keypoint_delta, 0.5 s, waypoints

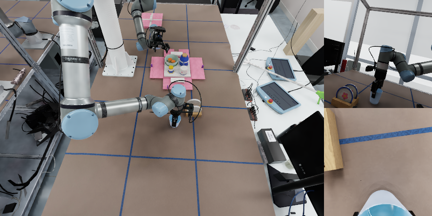R 85 953 549, 0 100 0, -18 0 -98, 77. L -3 762 1014, 20 0 -98, -95 -26 -20, 88. Camera 1004, 0 83 56, 100 0 0

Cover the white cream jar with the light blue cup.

R476439535522476518530506602 L500500500500501500500501500
